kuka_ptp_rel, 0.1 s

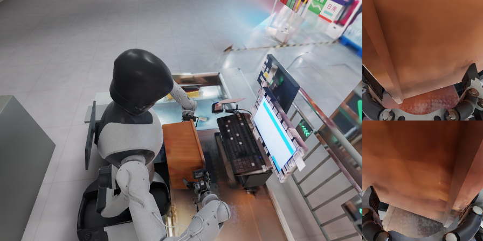R joints 6 -16 -29 -105 -50 -57 -27, 274 -142 168, -21 93 -31, 98 18 -11, 121. L joints 3 -28 26 -98 60 -51 44, 273 112 164, -28 -93 -24, -96 27 10, 121. Camera 123 -588 1138, 12 65 -75, 99 -17 0

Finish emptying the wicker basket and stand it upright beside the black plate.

R: PTP_REL {A1 1.05, A2 -0.26, A3 -1.03, A4 -0.01, A5 0.61, A6 -0.13, A7 0.34}
L: PTP_REL {A1 -0.16, A2 -0.07, A3 0.13, A4 -0.03, A5 -0.49, A6 -0.42, A7 -0.33}
